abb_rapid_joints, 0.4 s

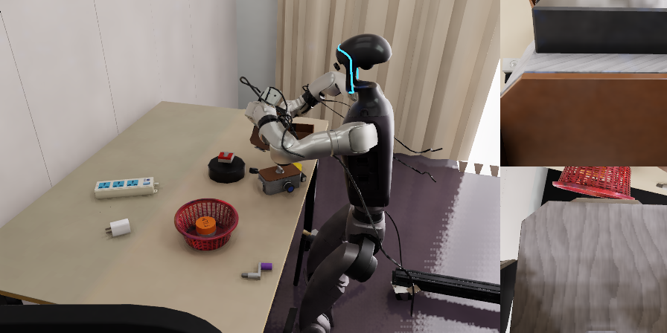R joints -84 -56 120 24 -94 49 -42, 317 -39 129, 17 95 -26, -97 11 -22, 81. L joints -84 41 -52 5 -49 29 -51, 299 -57 193, -1 -86 -51, -98 12 -19, 74. Camera -97 1120 756, 32 -80 -51, -93 -37 0
T_ROB_R: MoveAbsJ [-83.8,-56.5,119.5,23.7,-94.0,49.0,-42.4], vmax, fine, tool0;
T_ROB_R: g_MoveTo 80.7;
T_ROB_L: MoveAbsJ [-83.5,41.2,-52.3,4.7,-49.2,28.9,-51.3], vmax, fine, tool0;
T_ROB_L: g_MoveTo 74.1;

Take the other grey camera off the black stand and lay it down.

T_ROB_R: MoveAbsJ [-83.1,-60.3,119.4,23.6,-92.6,50.0,-47.0], vmax, fine, tool0;
T_ROB_R: g_MoveTo 81.8;
T_ROB_L: MoveAbsJ [-83.2,41.6,-51.9,4.2,-49.6,28.8,-50.9], vmax, fine, tool0;
T_ROB_L: g_MoveTo 33.1;
